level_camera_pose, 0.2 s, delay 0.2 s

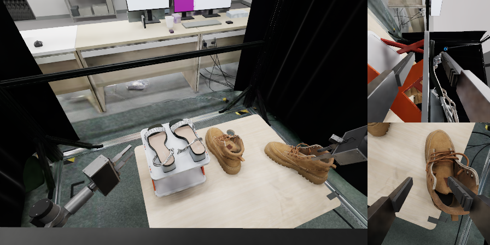R 553 603 402, -29 91 30, 74 1 67, 53. L -220 606 417, 54 1 84, 0 -100 0, 40. Base. Camera 779, 0 72 69, 100 -1 0
R638651351471591530574501567053 L445651354554501584500400500040 B500500500

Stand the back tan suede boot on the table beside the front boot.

R638657355472590533576500565052
